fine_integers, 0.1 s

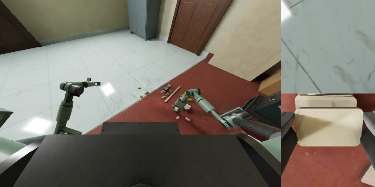R 543 -441 48, 0 0 -100, -55 -83 0, 46. L 675 456 367, 74 1 -67, -2 -100 -3, 75. Base. Camera 104 2 941, 61 0 -79, 0 -100 1
54276,-44091,4753,30050,-9084,-62,4633,67479,45588,36652,-28547,396,-12678,7540,0,0,0

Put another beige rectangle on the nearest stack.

54334,-44043,4633,30050,-9084,-61,4012,67476,45595,36652,-28541,390,-12675,7540,0,0,-1
